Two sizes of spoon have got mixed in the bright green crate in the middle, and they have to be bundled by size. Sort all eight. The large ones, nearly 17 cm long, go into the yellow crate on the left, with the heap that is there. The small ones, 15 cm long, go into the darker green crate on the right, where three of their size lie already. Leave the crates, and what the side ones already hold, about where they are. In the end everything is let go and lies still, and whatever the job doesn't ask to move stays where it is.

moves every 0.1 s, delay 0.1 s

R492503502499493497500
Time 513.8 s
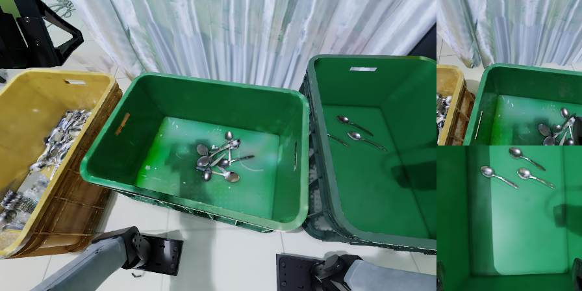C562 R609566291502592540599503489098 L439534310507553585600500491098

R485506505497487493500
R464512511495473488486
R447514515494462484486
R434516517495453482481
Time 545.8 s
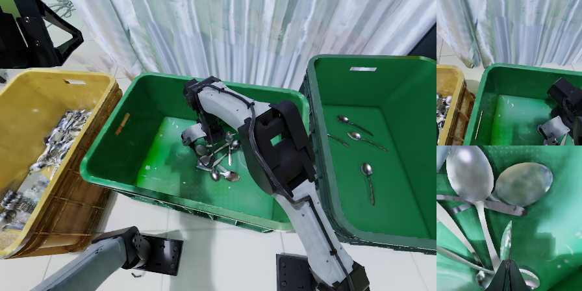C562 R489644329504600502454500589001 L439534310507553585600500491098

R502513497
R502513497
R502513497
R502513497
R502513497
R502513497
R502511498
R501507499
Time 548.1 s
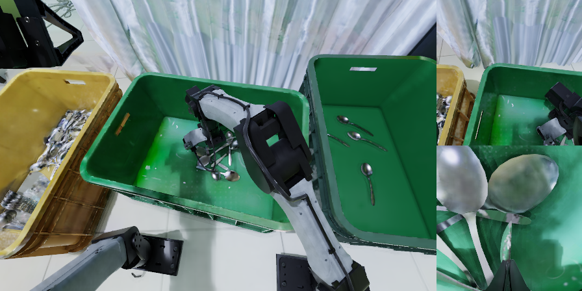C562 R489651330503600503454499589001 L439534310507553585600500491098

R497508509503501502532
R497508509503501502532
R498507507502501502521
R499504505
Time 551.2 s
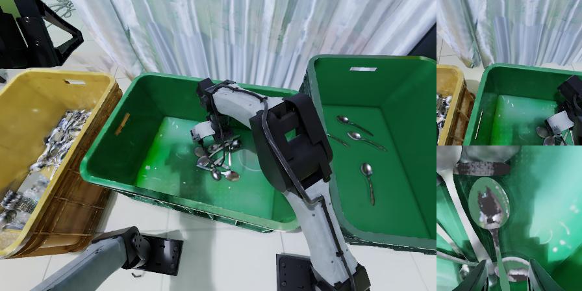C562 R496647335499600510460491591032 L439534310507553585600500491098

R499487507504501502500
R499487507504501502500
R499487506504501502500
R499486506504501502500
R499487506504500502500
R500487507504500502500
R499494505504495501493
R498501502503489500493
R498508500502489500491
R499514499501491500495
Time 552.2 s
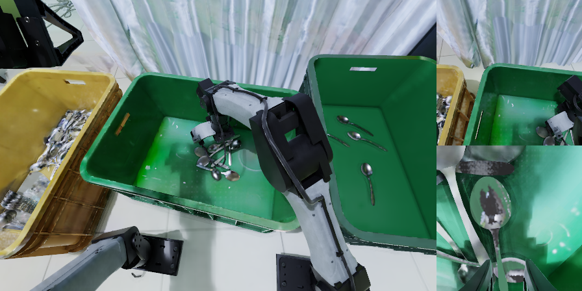C562 R496648335499599510455490589025 L439534310507553585600500491098

R500515498501494500500
R500516497500496499500
R500513497
R499510499
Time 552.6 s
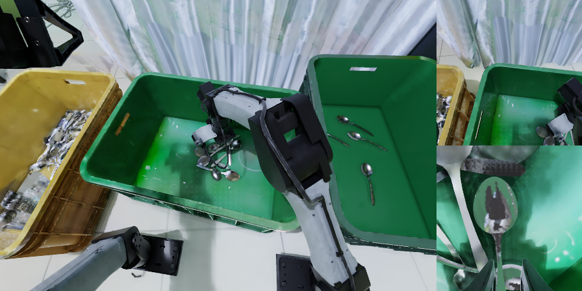C562 R496650335499599511450490586022 L439534310507553585600500491098

R500510498
R500510498
R500510498
R500510497
R500510497
R500510497
R500510497
R500510497
R500510497
R500510497
R500510497
R500510497
R501508498
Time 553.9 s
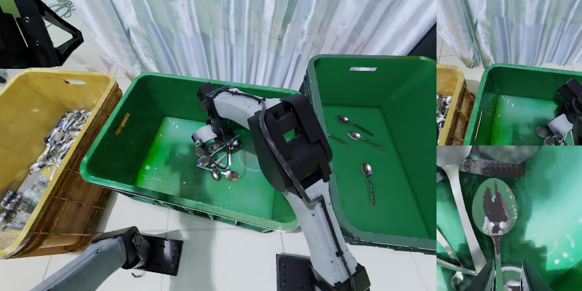C562 R495651335498599511450490586022 L439534310507553585600500491098

R501504499
hold
hold
hold
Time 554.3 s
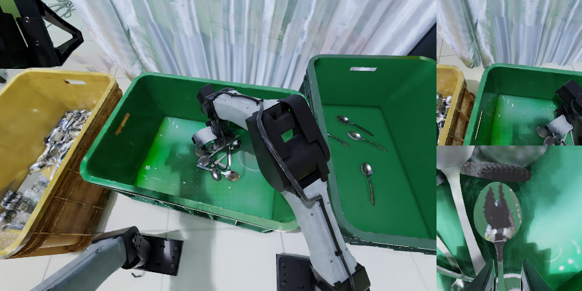C562 R495652335499599511449490586022 L439534310507553585600500491098

R500505502
R499509503501500501500
R500513502
R500515501
R501513500500500500500
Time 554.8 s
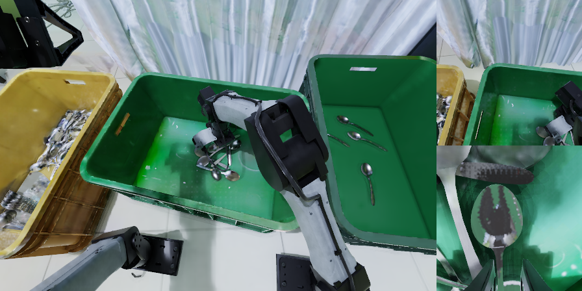C562 R495655335498599511449490585022 L439534310507553585600500491098

R501511500
R501506501
R500503501
R500502501499501500479
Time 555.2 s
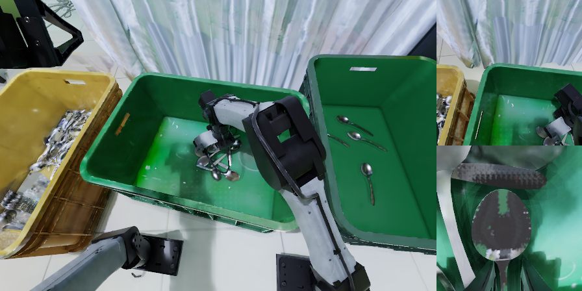C562 R495658334498599511449490585022 L439534310507553585600500491098

R501501501499501500479
R500501501499500500493
hold
hold
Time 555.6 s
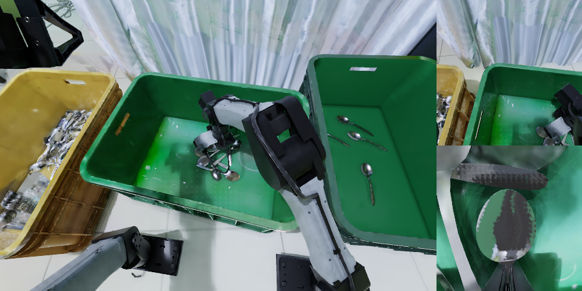C562 R495658334499599511449490585005 L439534310507553585600500491098

hold
R503492497498501499496
R505483493496501498496
R510457490496503498496 L505511501497503503494
R514431489497505499496 L509521503493505505494
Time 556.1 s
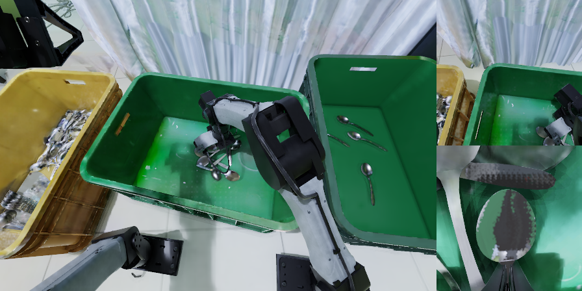C562 R496658333500600508449493586005 L439534310507553585600500491097

R520406490501510502496 L522547507486511509482
R524386493506514504496 L531565510481516513486
R533383492508518506496 L540582513477520515478
R543392486506521505496 L542583515477521517485
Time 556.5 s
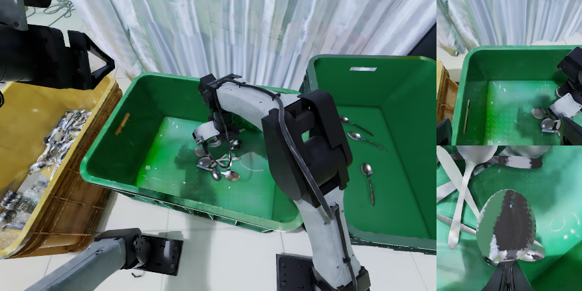C562 R500635330500600509454492588005 L449548312515566574597505476075

R552406479504525505496 L543584516478522517477
R556416474502529505496 L544583516478522518485
R563424470503536506496 L544584514478522518480
R568428469503542508496 L545585512477522518487
